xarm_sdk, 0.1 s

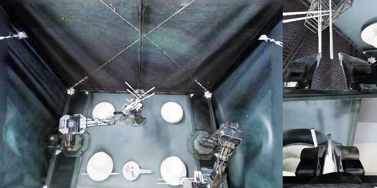R -254 -345 60, 0 24 -97, -100 4 1, 6. L 231 73 248, 74 14 -66, -50 77 -40, 39. Camera -206 5 1248, 45 -1 -89, 2 -100 2
right.set_servo_cartesian([-254.4, -344.9, 59.8, 179.3, 14.0, -92.4])
right.set_gripper_position(76)
left.set_servo_cartesian([230.7, 72.9, 247.7, -148.6, 39.8, -125.4])
left.set_gripper_position(536)

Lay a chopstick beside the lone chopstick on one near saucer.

right.set_servo_cartesian([-252.6, -349.7, 56.0, 180.0, 13.6, -91.4])
right.set_gripper_position(0)
left.set_servo_cartesian([231.9, 72.8, 244.4, -148.7, 40.3, -125.3])
left.set_gripper_position(548)
